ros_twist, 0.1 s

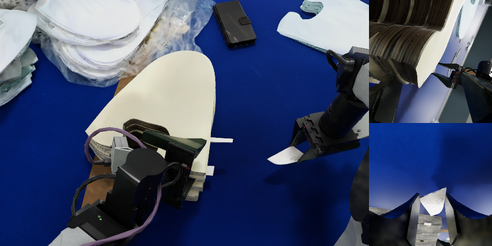R 316 -234 51, -4 7 -100, -97 -26 2, 36. L 266 -1 110, 78 -36 -51, 46 -21 86, 87. Camera 1 0 711, 50 3 -86, 1 -100 -2

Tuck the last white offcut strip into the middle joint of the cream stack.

right_twist: {linear: {x: 0.042, y: 0.075, z: -0.002}, angular: {x: 0.03, y: 0.05, z: -0.24}}
right_gripper: {position: 0.000}
left_twist: {linear: {x: 0.000, y: -0.001, z: 0.013}, angular: {x: 0.01, y: -0.04, z: 0.00}}
left_gripper: {position: 0.087}
